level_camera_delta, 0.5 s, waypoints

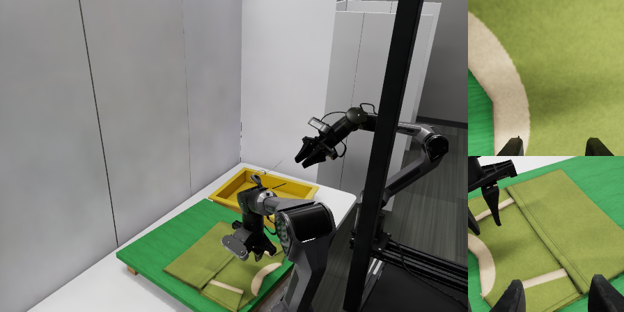R 212 519 1048, -77 48 -42, -47 2 88, 30. L 55 712 846, 5 97 23, -72 -13 69, 29. Camera 866, 0 43 90, 100 0 0

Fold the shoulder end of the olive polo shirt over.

R500500500500500500501 L529504490484508484501
